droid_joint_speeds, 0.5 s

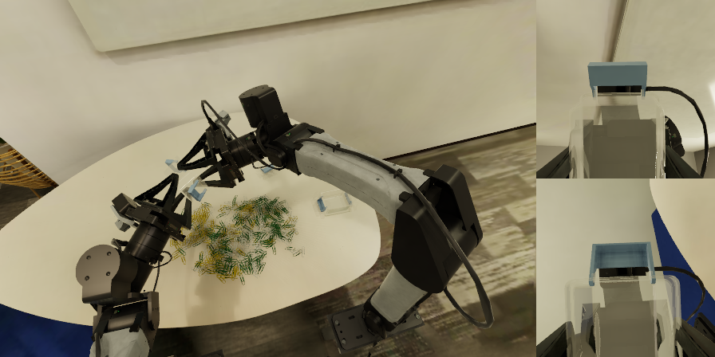R joints 25 100 79 -11 -66 64, 333 92 268, -6 97 -21, -4 -22 -98, 61. L joints -3 55 19 43 32 -105, 310 121 260, 81 -58 10, 3 21 98, 52. Camera 12 27 701, 52 -14 -84, -27 -96 0

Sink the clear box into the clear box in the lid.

[0.00, 0.00, 0.00, 0.00, 0.00, 0.00, 0.46, 0.00, 0.00, 0.00, 0.00, 0.00, 0.00, 0.50]
